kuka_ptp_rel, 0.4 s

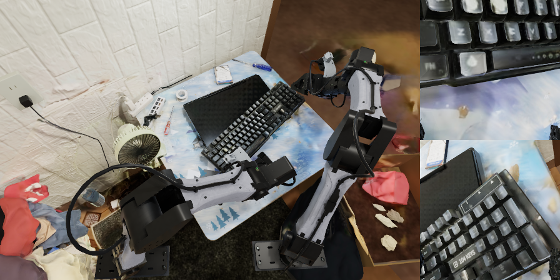R joints -25 134 121 -58 -42 -20, 521 -349 130, 51 50 -70, 17 -86 -48, 94. L joints -66 113 78 -34 -27 -100, 247 -139 62, 54 -10 -84, 50 -76 42, 93. Camera -33 7 818, 47 -2 -88, -5 -100 0

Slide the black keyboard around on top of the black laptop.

R: PTP_REL {A1 0.00, A2 -0.10, A3 -0.02, A4 -0.07, A5 0.00, A6 0.00}
L: PTP_REL {A1 3.76, A2 -1.79, A3 -2.08, A4 2.04, A5 0.35, A6 3.80}
L: GRIP(93.3)
